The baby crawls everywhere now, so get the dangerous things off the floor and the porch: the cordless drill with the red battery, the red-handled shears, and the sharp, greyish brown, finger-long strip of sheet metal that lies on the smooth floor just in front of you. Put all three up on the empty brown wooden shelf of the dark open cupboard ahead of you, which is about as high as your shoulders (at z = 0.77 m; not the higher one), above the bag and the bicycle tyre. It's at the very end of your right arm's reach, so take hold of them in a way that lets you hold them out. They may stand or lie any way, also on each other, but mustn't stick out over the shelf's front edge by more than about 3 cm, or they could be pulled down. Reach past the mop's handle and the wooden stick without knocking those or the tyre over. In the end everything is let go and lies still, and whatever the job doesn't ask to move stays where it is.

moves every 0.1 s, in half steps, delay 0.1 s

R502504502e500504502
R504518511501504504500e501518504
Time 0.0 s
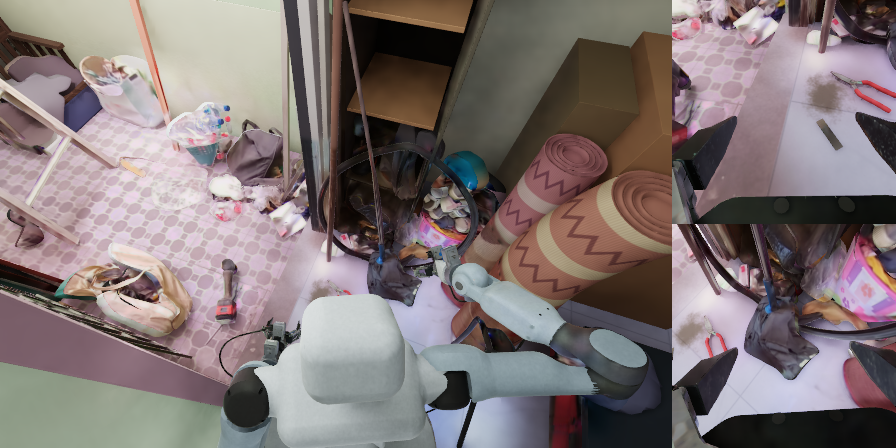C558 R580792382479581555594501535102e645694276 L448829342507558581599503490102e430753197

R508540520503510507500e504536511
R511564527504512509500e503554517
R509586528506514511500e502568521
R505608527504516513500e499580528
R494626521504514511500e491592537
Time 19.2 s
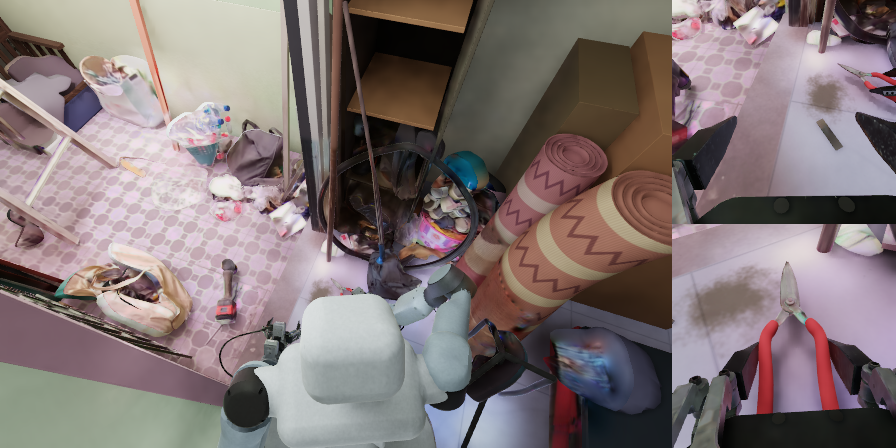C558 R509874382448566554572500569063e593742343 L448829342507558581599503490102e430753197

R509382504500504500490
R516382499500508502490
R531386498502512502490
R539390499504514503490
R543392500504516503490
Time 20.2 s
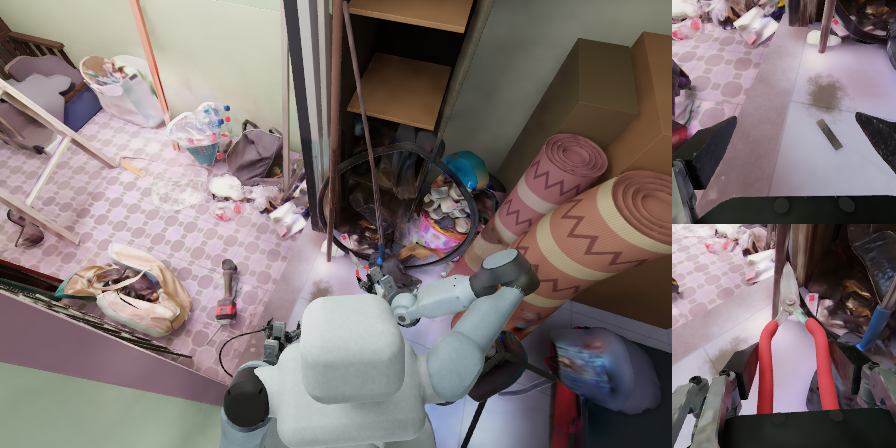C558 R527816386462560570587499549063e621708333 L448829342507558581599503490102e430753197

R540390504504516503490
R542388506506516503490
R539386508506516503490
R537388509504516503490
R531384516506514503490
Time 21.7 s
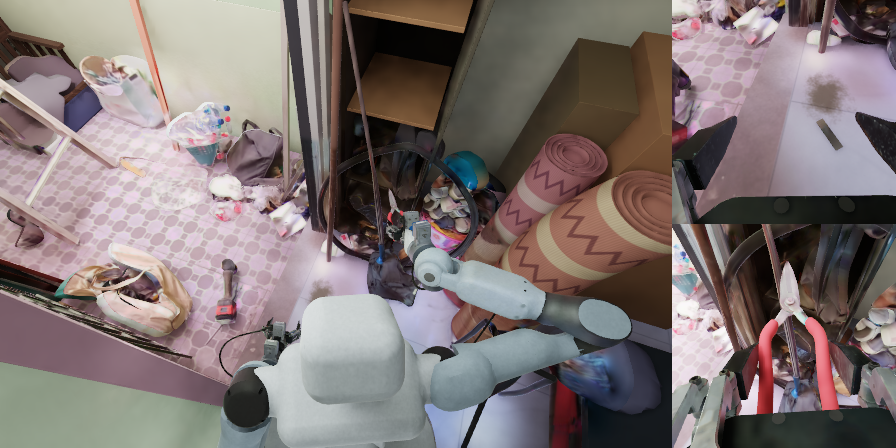C558 R550734402485554583598500518063e640686297 L448829342507558581599503490102e430753197

R517376550506508501490
R516376552506508501490
R516380552504506501490
R515394562504506501490
R515406572504506501490
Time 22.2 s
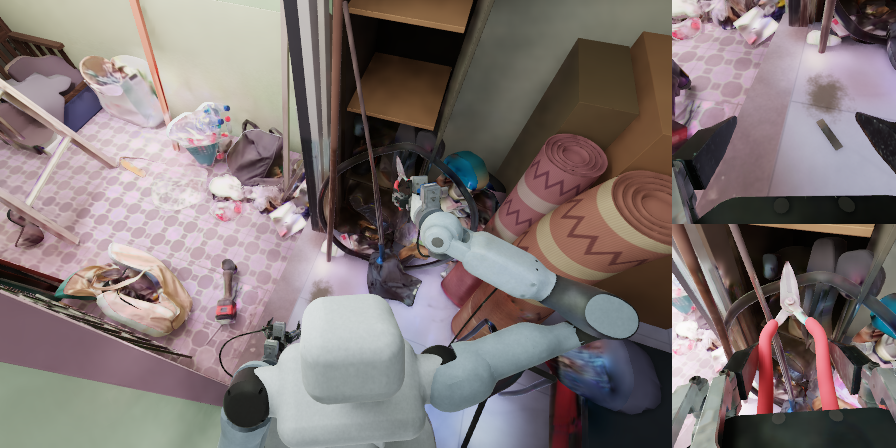C558 R553706414489551585599500513063e636676302 L448829342507558581599503490102e430753197

R508438573
R508458575
R507474571
R507482571e468464528
R504486574e466462528
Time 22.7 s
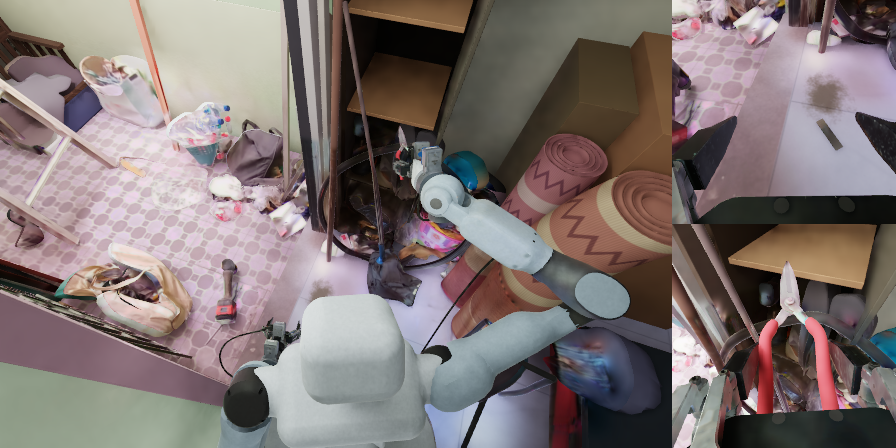C558 R552695431489551585599500513063e629667309 L448829342507558581599503490102e430753197

R508490577
R510494555
R508500554
R502500565
R500498575e454472536
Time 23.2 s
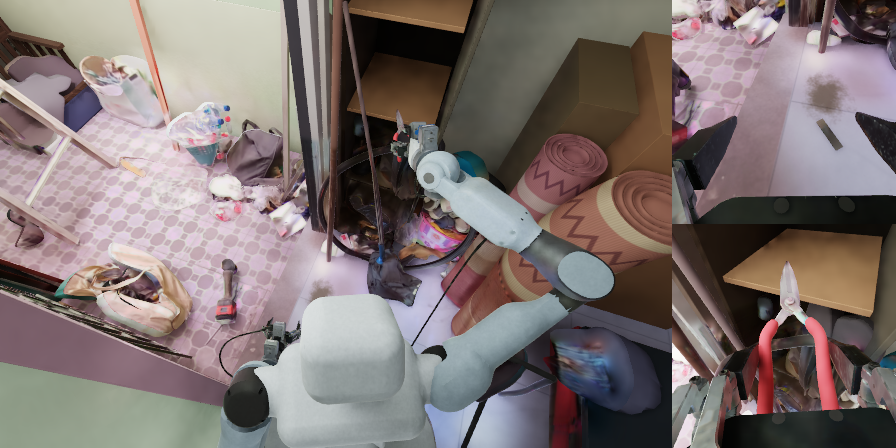C558 R551693447489551586599500513063e621661317 L448829342507558581599503490102e430753197

R504500554e465474522
R506498554
R502498565
R498502575
R504504554e461484525
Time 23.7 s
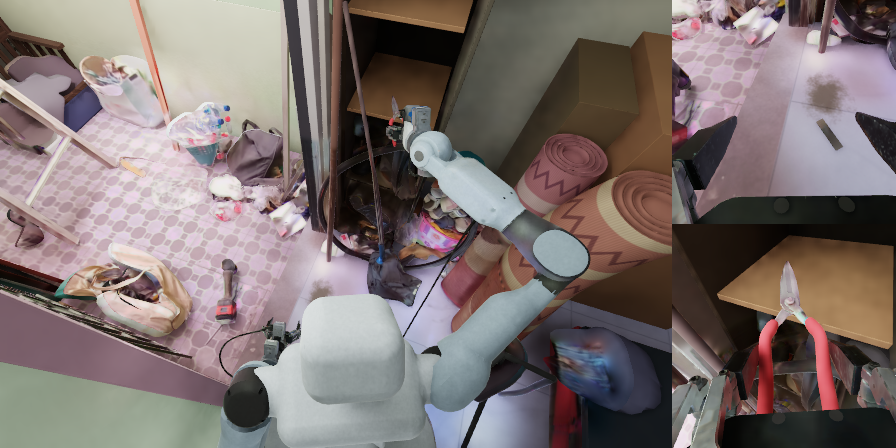C558 R549693462489551585599500513063e611657325 L448829342507558581599503490102e430753197

R502502553e457484524
R500500565
R496504575
R502508553
R502506553
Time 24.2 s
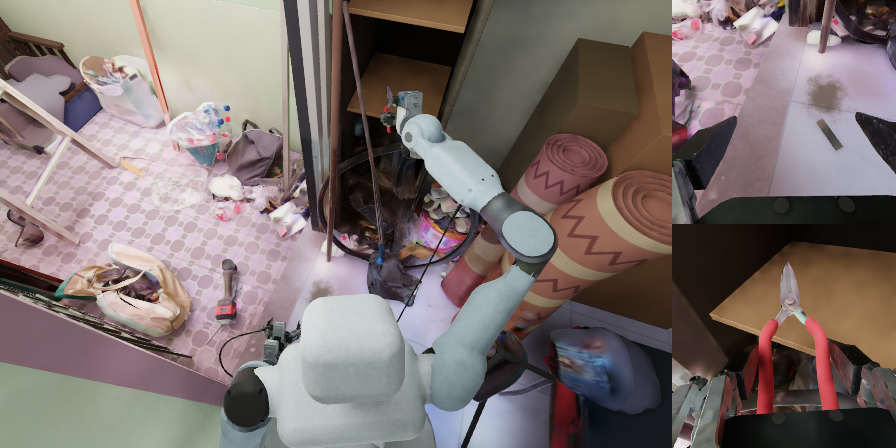C558 R546693476489551585599500512063e599656334 L448829342507558581599503490102e430753197

R496504564e440500535
R492506574e427504543
R504502554
R510504555
R499506567
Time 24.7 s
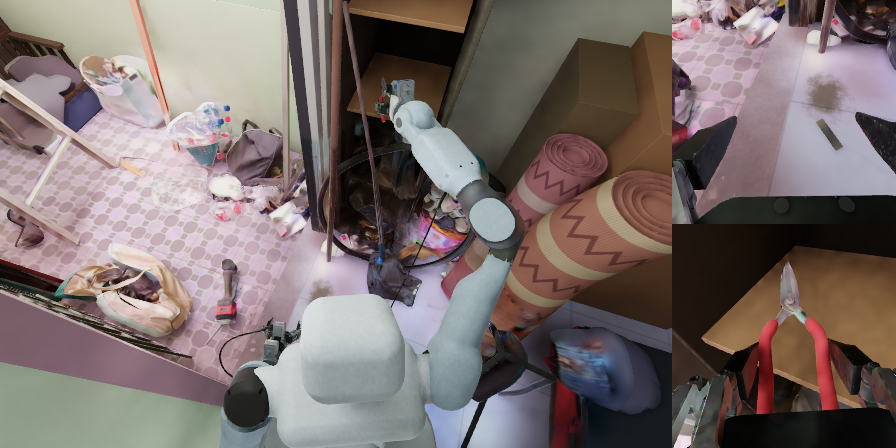C558 R543694490489551585599500513063e585658343 L448829342507558581599503490102e430753197

R494508574
R504504554
R511504547502506500490
R507508546
R500514543
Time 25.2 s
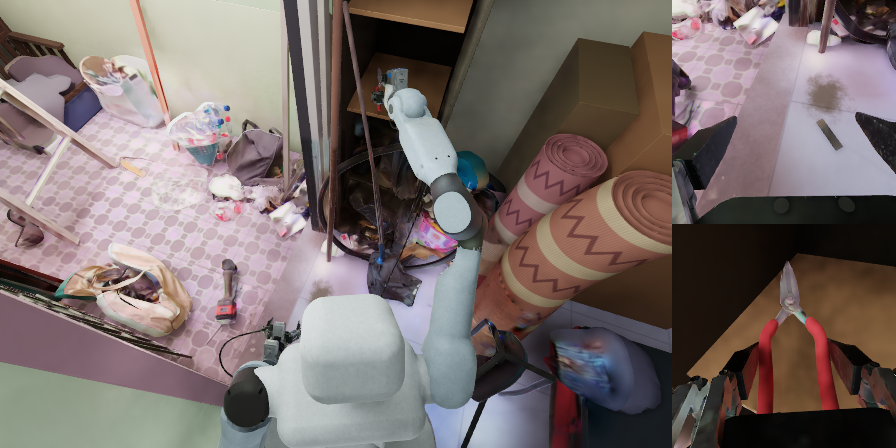C558 R539696504489551585599500512063e570667352 L448829342507558581599503490102e430753197

R507510536
R516502523
R518506512
R515512505
R508516502
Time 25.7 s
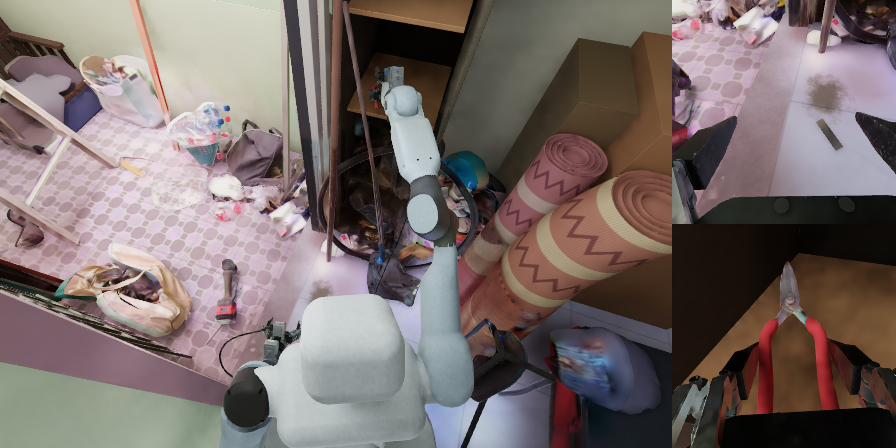C558 R539698509490550586599500511063e560675356 L448829342507558581599503490102e430753197

R506518501
R504512501
R504508501
R506512501
R506512501
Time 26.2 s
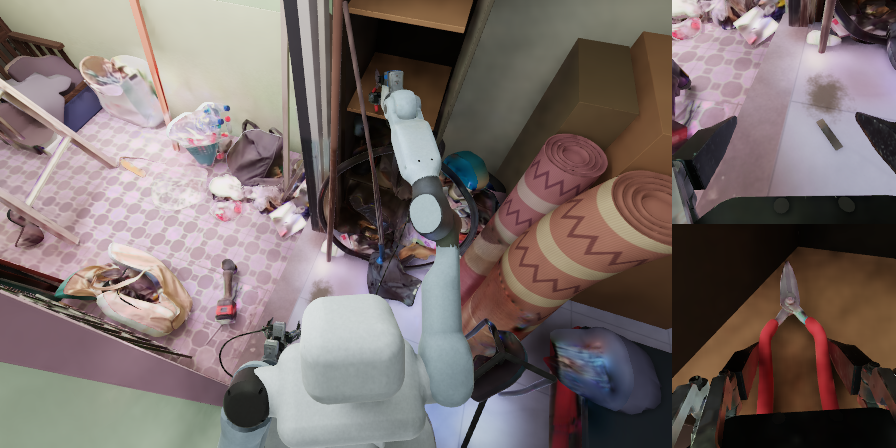C558 R540702509491550586599500511063e561675356 L448829342507558581599503490102e430753197

R504506501
R504506499
R504506499
R504506499
R504506499
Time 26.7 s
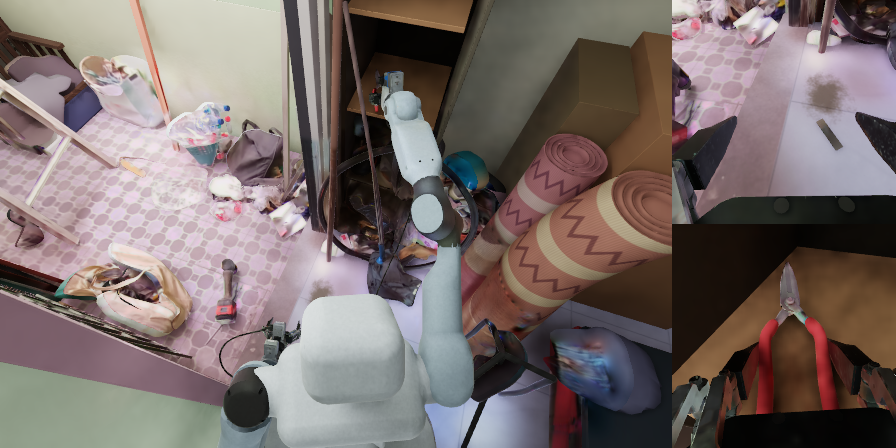C558 R540702509490550586599500511063e562675356 L448829342507558581599503490102e430753197

R504506499
R504504501
R502504500
hold
hold
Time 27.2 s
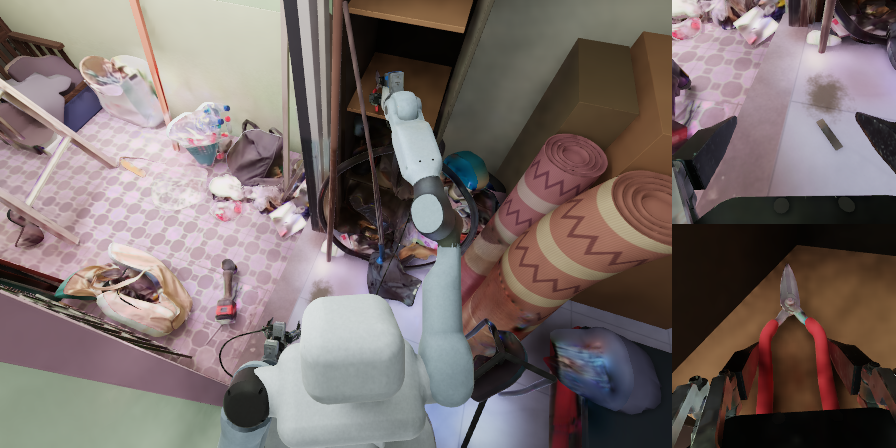C558 R540702509491550586599500511063e562675356 L448829342507558581599503490102e430753197

hold
hold
R500500500500500500514
R500500500500500500514
R500500500500500500512
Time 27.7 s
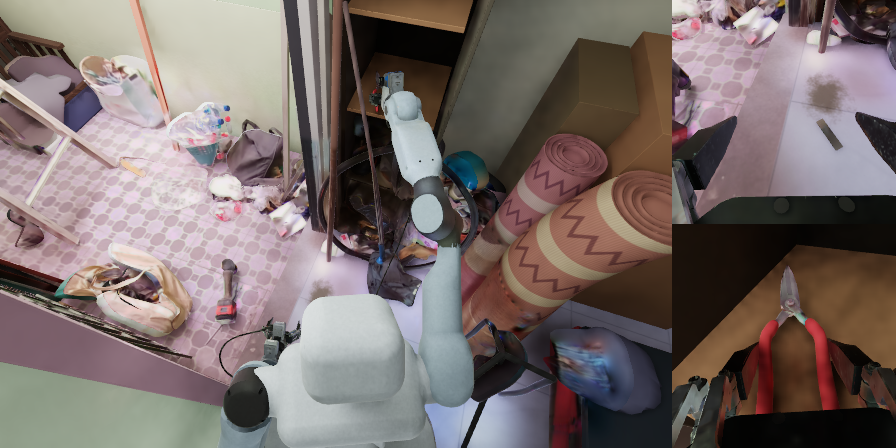C558 R540702509491551586599500511072e563675356 L448829342507558581599503490102e430753197

hold
hold
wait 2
R505470476
R509440451
R509440434
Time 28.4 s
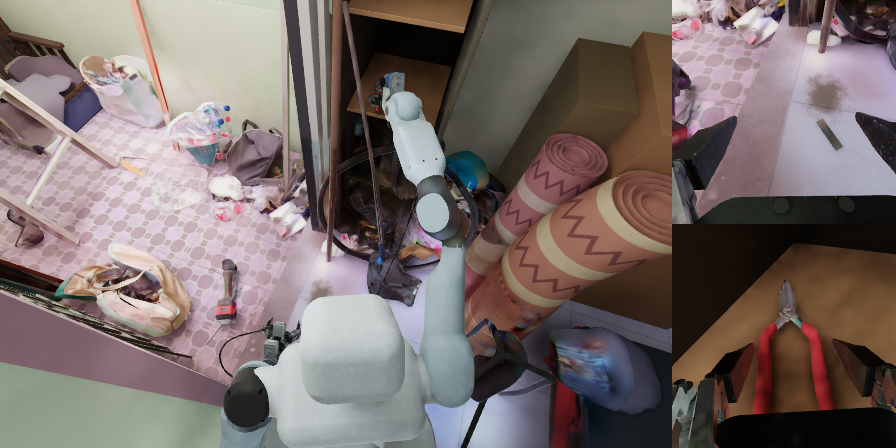C558 R543698505492551586600500509075e569670352 L448829342507558581599503490102e430753197

R500472427
R497502422
R499498422
R501494423
R503494423e552456443
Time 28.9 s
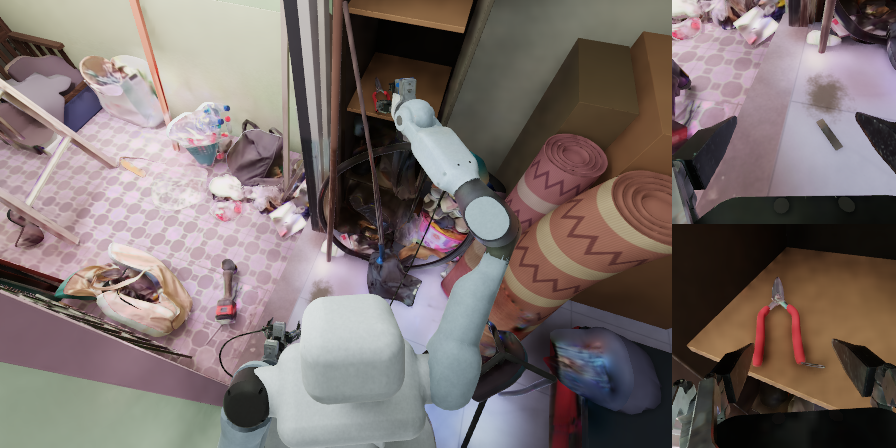C558 R547694487492551586600500510075e589656340 L448829342507558581599503490102e430753197

R504494425e544458441
R512496425
R514496425
R508498424
R506498426
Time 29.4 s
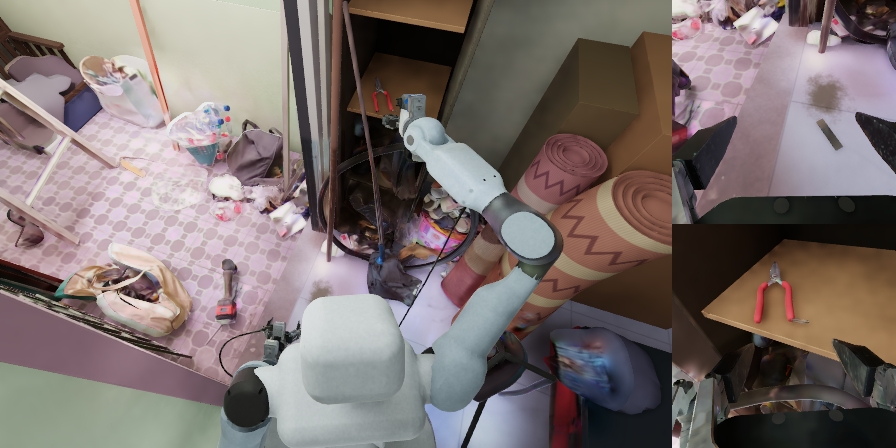C558 R550693469491551586599500510075e602650326 L448829342507558581599503490102e430753197

R508500426
R506502426
R507504424
R504504425e537494446
R504506425e535496448
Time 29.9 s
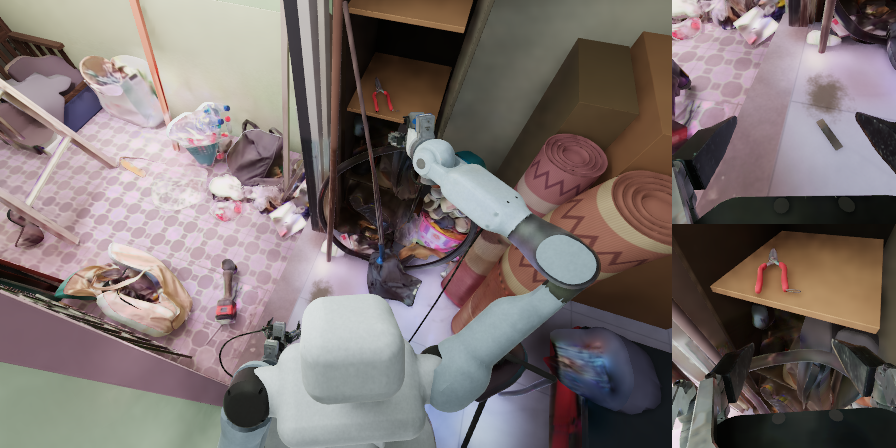C558 R553695450491551586599500510075e614649314 L448829342507558581599503490102e430753197

R504508425
R504510425
R502512427
R500514427
R500516427
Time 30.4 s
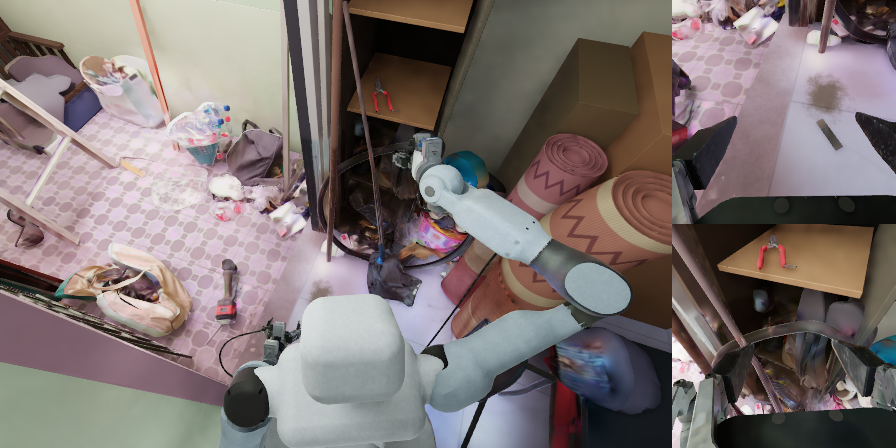C558 R555698432491551586599500510075e623652302 L448829342507558581599503490102e430753197

R498522428
R497530432
R496532436
R495538442
R494544446
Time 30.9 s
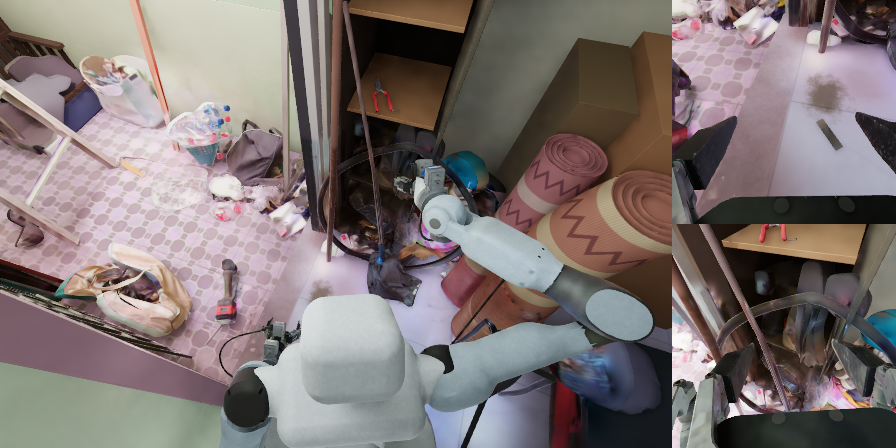C558 R555704418491551586599500510075e630657294 L448829342507558581599503490102e430753197

R493548450
R494530468
R494524477
R496522477
R496526477
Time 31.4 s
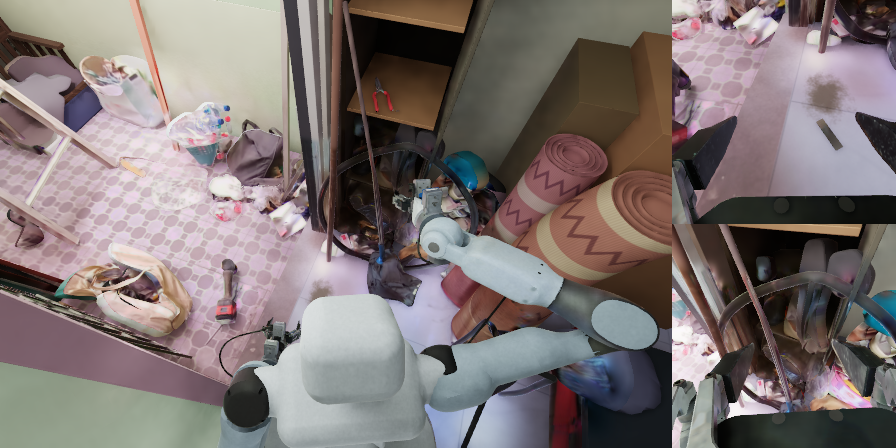C558 R554714408491551586599500511075e634663291 L448829342507558581599503490102e430753197

R496520481
R497516485
R498514487e508516500
R500512490e508516502
R496508491
